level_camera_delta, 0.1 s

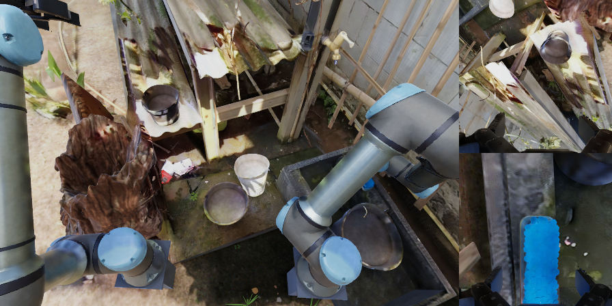R 633 1069 596, -4 100 7, -96 -2 -27, 88. L -373 314 557, 32 68 65, -95 24 21, 88. Camera 1269, -1 83 55, 100 1 0

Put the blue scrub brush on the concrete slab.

R499507501500500500500 L500500500500500500500
